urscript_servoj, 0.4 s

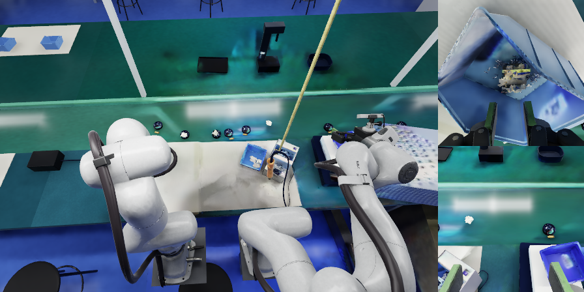R joints 3 -57 -57 -152 -1 154 -53, 352 -546 390, 84 1 -55, 1 -100 0, 86. L joints 9 7 5 -149 -65 160 -63, 457 307 68, 32 -23 -92, 64 77 3, 28. Camera -178 6 1176, 52 -3 -85, -6 -100 0
servoj([0.0512, -0.9882, -0.9996, -2.6612, -0.0210, 2.6876, -0.9280]) # right
rq_move(0) # right
servoj([0.1613, 0.1223, 0.0852, -2.5920, -1.1300, 2.7896, -1.1008]) # left
rq_move(171) # left

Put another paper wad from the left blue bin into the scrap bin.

servoj([0.1761, 0.2323, 0.0491, -2.5247, -1.3198, 2.8213, -0.9336]) # left
rq_move(170) # left
